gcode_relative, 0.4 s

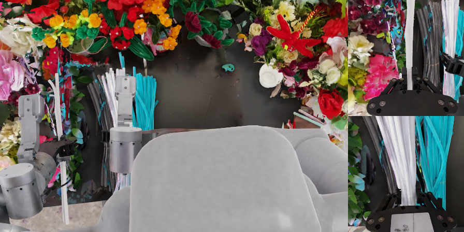R 260 143 87, 32 10 -94, -8 -99 -13, 21. L 238 267 179, 48 -10 -87, 1 -99 12, 7. Camera 34 44 1329, 20 -2 -98, -10 -100 0

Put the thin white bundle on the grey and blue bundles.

T1 G91 G1 X2.2 Y0.1 Z-9.9 A-0.1 B-0.1 C0.0 S0.0
T2 G91 G1 X0.0 Y0.0 Z0.0 A0.0 B0.0 C0.0 S0.0
